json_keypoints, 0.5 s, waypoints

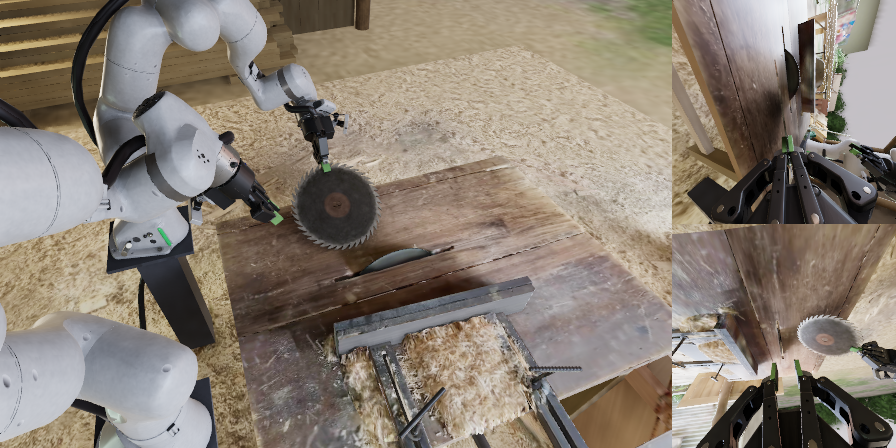R 302 -11 277, 50 -1 -87, -2 100 -2, 30. L 514 283 131, 0 -88 -47, 1 -47 88, 4. Camera 228 -650 899, 22 66 -72, 95 -32 0
{"right": {"points": [242.2, -10.3, 381.4, 302.6, -36.4, 277.9, 301.4, 13.9, 276.8]}, "left": {"points": [514.1, 388.5, 187.1, 514.5, 277.0, 141.3, 514.3, 288.2, 120.2]}}

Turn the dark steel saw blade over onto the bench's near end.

{"right": {"points": [199.6, 53.6, 396.2, 271.7, 23.5, 301.8, 270.8, 73.5, 298.4]}, "left": {"points": [515.7, 235.7, 338.1, 516.3, 170.2, 237.0, 516.0, 187.9, 227.6]}}
